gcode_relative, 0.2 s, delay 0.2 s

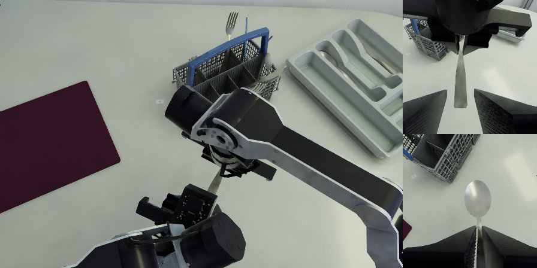R 284 -10 203, 25 -7 -97, -47 -88 -5, 7. L 189 35 236, 64 -28 -72, -42 -91 -2, 33. Camera 13 50 833, 46 -2 -89, -1 -100 2

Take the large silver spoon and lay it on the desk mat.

T1 G91 G1 X0.0 Y0.0 Z0.0 A0.0 B0.0 C0.0 S0.0
T2 G91 G1 X-0.2 Y0.3 Z0.1 A0.0 B0.0 C0.0 S28.0
